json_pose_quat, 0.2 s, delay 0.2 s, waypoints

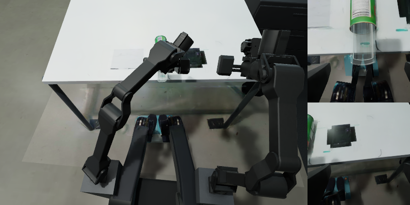R 354 -251 286, 75 1 -66, 1 -100 0, 85. L 430 8 150, 55 7 -84, 9 -100 -2, 86. Camera -108 18 765, 50 3 -86, 8 -100 1
{"right": {"position": [0.354, -0.251, 0.286], "rotation": [0.001, -0.910, -0.004, -0.415], "gripper": 0.085}, "left": {"position": [0.430, 0.008, 0.150], "rotation": [0.024, -0.957, -0.041, -0.286], "gripper": 0.086}}

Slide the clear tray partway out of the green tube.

{"left": {"position": [0.429, 0.008, 0.153], "rotation": [0.024, -0.957, -0.044, -0.286]}}
